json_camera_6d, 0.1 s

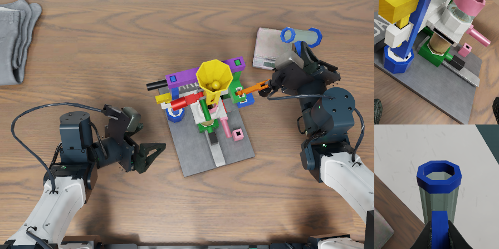R 243 -161 772, -9 -93 35, 60 -33 -73, 12. L -87 29 843, 77 -27 58, 63 49 -61, 90. Camera 925, 0 -33 -95
{"right": {"position": [0.243, -0.161, 0.772], "rotation": [-0.793, -0.144, -0.592, 0.602, -0.330, -0.727], "gripper": 0.012}, "left": {"position": [-0.087, 0.029, 0.843], "rotation": [0.118, -0.831, -0.544, 0.628, 0.487, -0.607], "gripper": 0.090}}

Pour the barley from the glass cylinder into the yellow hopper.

{"right": {"position": [0.270, -0.167, 0.802], "rotation": [-0.679, -0.254, -0.689, 0.733, -0.293, -0.614], "gripper": 0.000}, "left": {"position": [-0.087, 0.029, 0.843], "rotation": [0.118, -0.830, -0.544, 0.627, 0.488, -0.608], "gripper": 0.091}}
